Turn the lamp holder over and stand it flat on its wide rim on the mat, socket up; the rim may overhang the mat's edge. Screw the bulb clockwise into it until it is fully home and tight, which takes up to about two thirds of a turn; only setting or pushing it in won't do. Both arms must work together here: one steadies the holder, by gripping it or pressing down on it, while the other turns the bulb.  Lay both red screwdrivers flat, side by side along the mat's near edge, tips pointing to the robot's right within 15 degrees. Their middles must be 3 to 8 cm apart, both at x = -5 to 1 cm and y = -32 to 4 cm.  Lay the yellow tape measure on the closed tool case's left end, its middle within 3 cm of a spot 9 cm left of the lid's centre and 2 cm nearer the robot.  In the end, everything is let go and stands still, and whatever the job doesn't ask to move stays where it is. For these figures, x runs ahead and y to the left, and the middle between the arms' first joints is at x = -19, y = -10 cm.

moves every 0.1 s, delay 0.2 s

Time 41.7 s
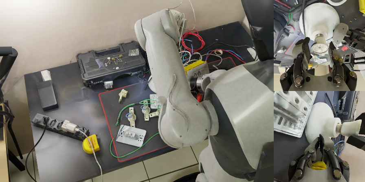C556 R539779447428557539468422554000e661723427 L529765453493599486588500453044e514652403

R502503500 L501503498499512500490
R502503500 L501502499499516500490
R502503500 L501503498500518500490
R502503500 L501503498500519500490
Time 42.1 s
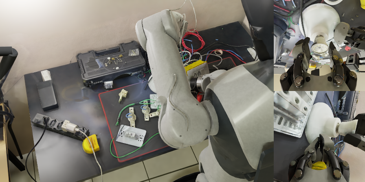C556 R539779447427557539468422553000e661723427 L529765453491599487579500438044e515652403

R502503500 L502503498500519500490e498501500
R502503500 L502503498500519500490e497501500
R501503500 L502503498499519499490
R501503500 L501503498499519500490
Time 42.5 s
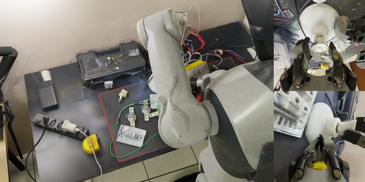C556 R539779447427557539468422553000e661723427 L530766453487599491561500421044e515651403

R502503500 L502502498500519500490
R502503500 L502503498500519500490
R501503500 L501502498499519500490e495500499
R501503500 L502502498499519500490e493501499
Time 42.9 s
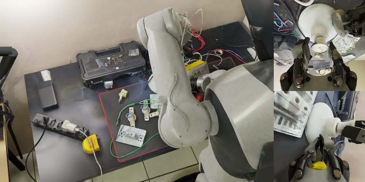C556 R539779447427556539468422553000e661723427 L530766452485599494537500407044e515650403

R502503500 L502502498500519499490
R502503500 L502502498500519499490
R502503499 L502502497499519499490
R502503499 L502502497499519499490
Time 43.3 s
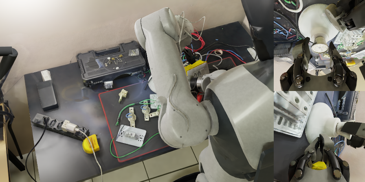C556 R539779447427556539468422553000e661723427 L530766452484599499505500400044e513650402

R502503500 L502502497500519499490
R501503500 L502502497500519499490
R501503499 L502502496499519500490e488502497
R502503499 L501502496499519500490e488503497
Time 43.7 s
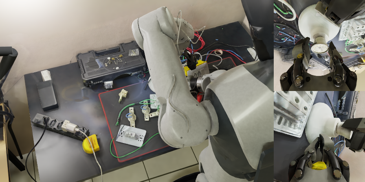C556 R539779447427556539468422553000e661723427 L530767452484599503480500402044e511649401

R502503499 L501502496499519499490
R501503499 L501502496499519499490
R501503499 L501502496499519499490
R502502499 L501502496499518500490
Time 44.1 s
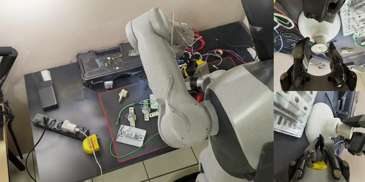C556 R539780447427556539468422553000e661723427 L530766452486599509450500413044e507649400

R502503499 L501502496499515500490e505493499
R501503499 L501502496499513500490e509491499
R501503499 L501502496499511500490
R501502499 L501502496499509500490
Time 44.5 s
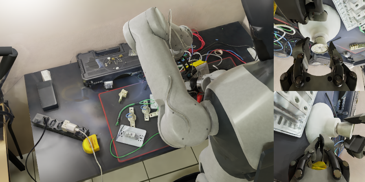C556 R539780447427556539468422553000e661723427 L530766452487599511434500425044e506647399

R501502499 L501502496499509499490
R501503499 L501502496498509499490e509493500
R501503499 L501502496498508500490e511492500
R501503499 L500502496499508501490
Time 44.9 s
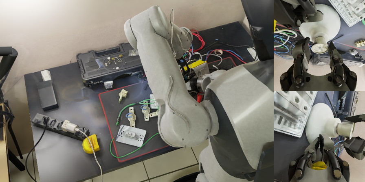C556 R539780447427556539468422553000e661723427 L530766452490599513425501434044e507646399

R501503500 L499502495499508500490
R502503500 L499502494498507500490
R502503500 L499502494498505500490
R502503501 L499502494498504500490
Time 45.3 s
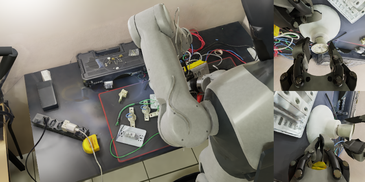C556 R539779447427556539468422553000e661723427 L531766452491599514418501443044e509644399

R502503501 L499502494
R502503501 L499502494
R502503501 L499502494
R502503501 L499503494e505498501
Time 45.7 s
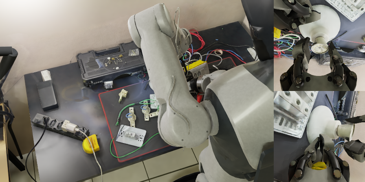C556 R539779447427556539468422553000e661723427 L531766452491599515416501446044e510643399

R502503501 L499503495e505498501
R503503501 L499502495
R503503502 L499502495
R503503502 L499502496
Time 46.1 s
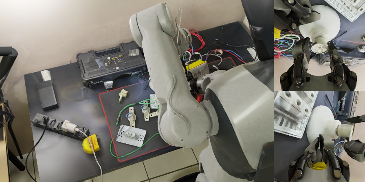C556 R539779447427556539468422553000e661723427 L531766452491599514416500446044e510643399

R503503502 L499502496
R503503502 L499502496
R503503502 L499502497
R503503502 L500502497
R503503502 L500502497
R503503503 L500502497
R503503503 L500502497
R503503502 L500502497
R503503502 L500502497
R503503503 L500502497
R503503503 L500502497
R503503502 L500502497
R503503502 L500502497
R503503503 L500502497
R503503503 L500502497
R503503502 L500502497499500500521
R503503502 L500502497499500500521
R503503503 L500502497499500500518
R503503503 L499498505
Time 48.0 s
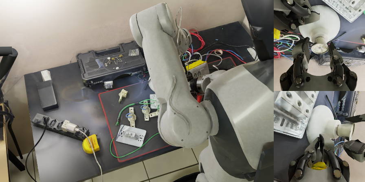C556 R539779446427556538468422553000e661723427 L531767449491599512416499446060e510643399

R503503502 L499498505
R503503502 L499498504
R503503503 L500499503
R503503503 L500497502
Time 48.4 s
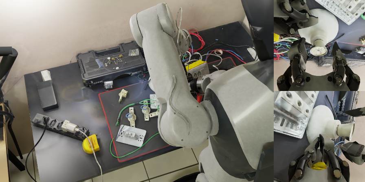C556 R539779446427556538468422553000e661723427 L531767450491599512416499446063e511643399

R503503502 L500496501
R503503502 L499489499
R503503503 L498482496500499500500
R503503503 L490478489501495501500
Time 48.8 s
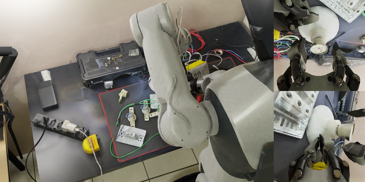C556 R539779446427556538468422553000e661723427 L530764450491599513416499446063e509640397

R503503502 L484479481501492501500
R503502502 L479486475500490501500
R503501502 L475492473500489501500
R504501502 L474496472500489501500
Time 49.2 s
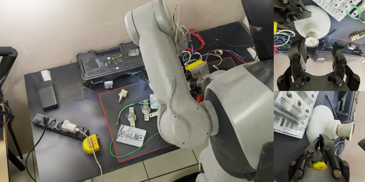C556 R539779446427556538468422553000e661723427 L525758444489598513422499438063e506635392

R503501502 L484497483500494501500
R505497501 L485498483500494501500
R506493499 L480498477500491501500
R506489499 L475498471500489501500
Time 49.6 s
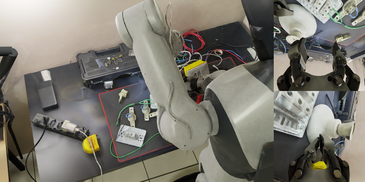C556 R540780446428557539467422554000e662723427 L517757436485598512429498429063e501631387

R501488499 L483498481500492500500
R501486499500499500500 L483498481500492500500
R503484497499499499500 L479497477501491501500
R503480497499499499500 L475497471500489501500
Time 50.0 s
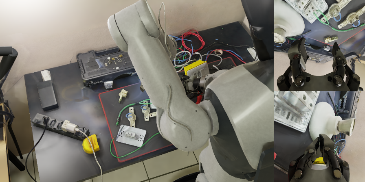C556 R543778445429559538465424555000e664722427 L508756427483598510439498421063e496628382

R501485498 L484498480500492501500
R500487497499499498514 L483500481500492501500e484500485
R501489493497498495505 L479500477501490501500e480501481
R499485492496498495500 L475501471500488501500
